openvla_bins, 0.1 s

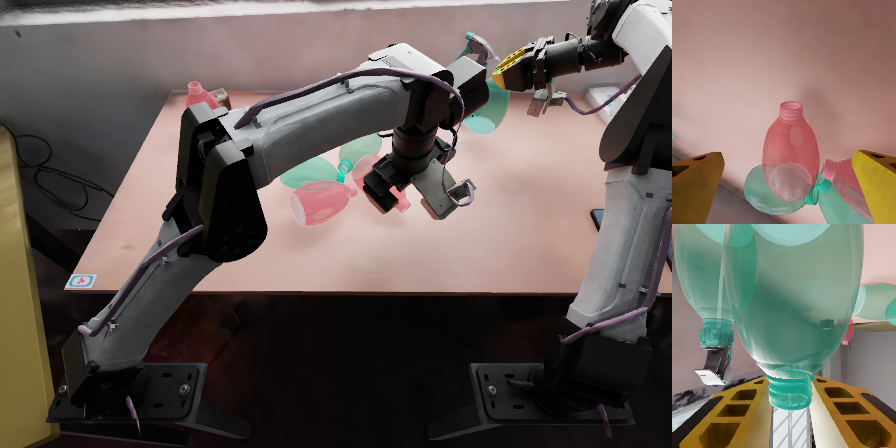R 334 -307 675, -73 -7 68, -51 72 -46, 24. L 126 -70 589, 14 34 93, -76 64 -12, 93. Camera 545, -1 -59 -81

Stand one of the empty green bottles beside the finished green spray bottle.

128 128 128 128 128 128 53 128 128 128 128 128 128 253
